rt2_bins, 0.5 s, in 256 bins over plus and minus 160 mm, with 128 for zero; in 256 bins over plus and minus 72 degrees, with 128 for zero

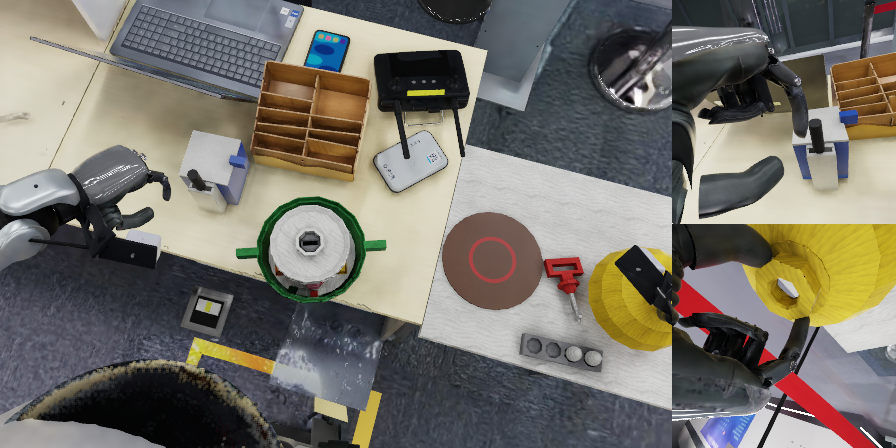R 431 -564 155, 0 0 -100, 97 -26 0, 51, tips 71 121 87, 20 173 114, 8 114 53, -11 115 52, -33 111 53. L 345 254 209, 6 -35 -94, -80 54 -25, 25, tips 46 -113 93, 15 -139 115, -6 -101 57, -21 -103 55, -45 -99 55. Camera 157 -85 1002, 28 7 -96, 26 -97 0

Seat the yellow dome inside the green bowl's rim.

0 119 208 176 128 128 152 243 128 128 128 128 128 128 128 128 128 128 128 128 128 128 128 128 128 128 128 128 128 173 128 128 128 128 128 128 128 128 128 128 128 128 128 128 128
